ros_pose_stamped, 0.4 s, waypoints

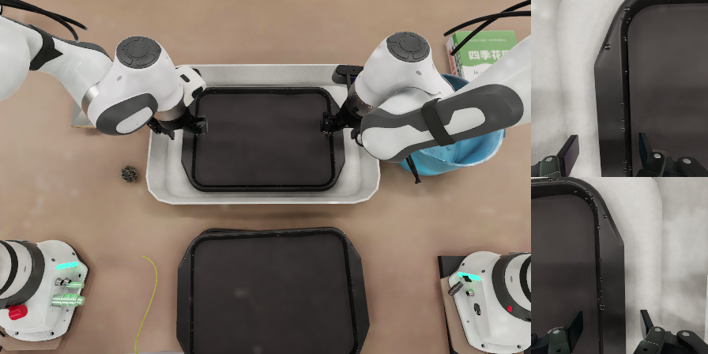R 361 -184 47, -1 10 -100, 3 -99 -10, 65. L 352 223 43, 1 0 -100, 1 -100 0, 65. Camera 1 3 860, 28 1 -96, 2 -100 0
right_pose: {position: {x: 0.3612, y: -0.1841, z: 0.0467}, orientation: {x: -0.999, y: -0.016, z: 0.003, w: 0.050}}
right_gripper: {position: 0.0649}
left_pose: {position: {x: 0.3519, y: 0.2225, z: 0.0425}, orientation: {x: -1.000, y: -0.007, z: -0.003, w: 0.001}}
left_gripper: {position: 0.0651}

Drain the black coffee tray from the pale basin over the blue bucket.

right_pose: {position: {x: 0.3681, y: -0.1793, z: 0.0262}, orientation: {x: -0.999, y: -0.015, z: 0.003, w: 0.052}}
right_gripper: {position: 0.0648}
left_pose: {position: {x: 0.3570, y: 0.2160, z: 0.0233}, orientation: {x: -1.000, y: -0.012, z: 0.000, w: 0.000}}
left_gripper: {position: 0.0654}
